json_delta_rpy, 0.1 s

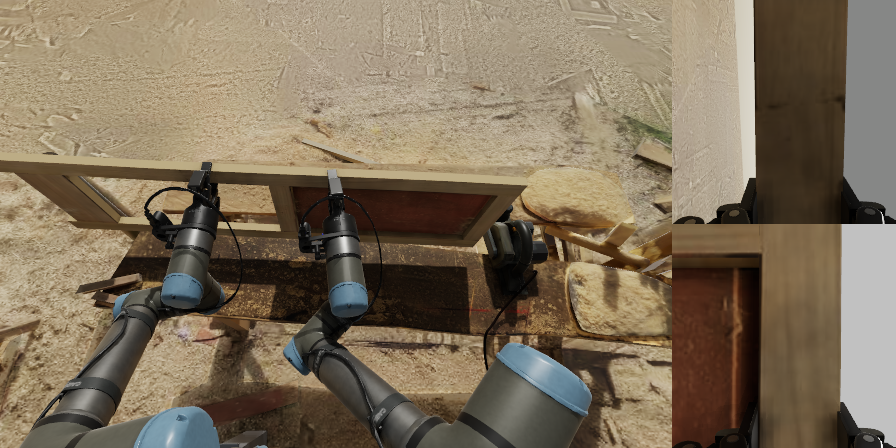R 669 -33 381, 99 12 -9, 9 0 100, 51. L 690 262 385, 100 1 -8, 8 0 100, 51. Camera 224 -39 1081, 43 0 -90, -1 -100 0

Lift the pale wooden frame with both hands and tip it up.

{"right": {"position": {"x": 0.3, "y": -2.4, "z": 0.0}, "rotation": {"roll": -0.1, "pitch": -0.5, "yaw": -0.8}, "grip": 0.12}, "left": {"position": {"x": 5.2, "y": -3.0, "z": -0.6}, "rotation": {"roll": -0.1, "pitch": -0.6, "yaw": -1.1}, "grip": 0.13}}
